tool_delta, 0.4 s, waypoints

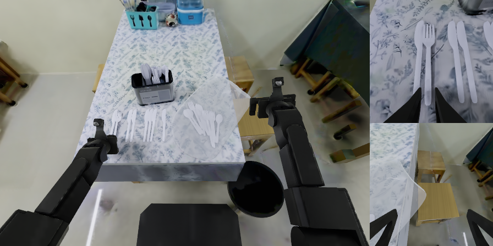R 311 498 395, 11 52 85, 98 -17 -2, 99. L -304 624 292, -4 70 71, 100 1 4, 19. Base. Camera 652, 0 86 50, 100 0 0

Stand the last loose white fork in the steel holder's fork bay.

R500500500 L489502510499499500489
